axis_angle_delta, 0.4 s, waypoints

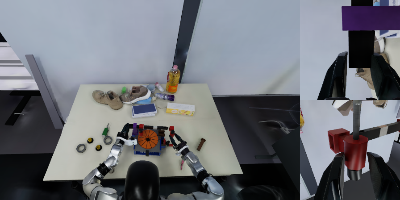R 370 -148 162, 83 55 -2, -55 83 2, 27. L 409 126 160, 97 -24 -1, 0 1 -100, 26. Camera -84 -17 987, 66 2 -75, 7 -100 3

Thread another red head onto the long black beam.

right position: 0.1 0.0 0.4; rotation: -0.35 -0.94 -0.03 1.1; gripper: 0.0
left rotation: 0.02 0.53 -0.85 0.3; gripper: 0.0
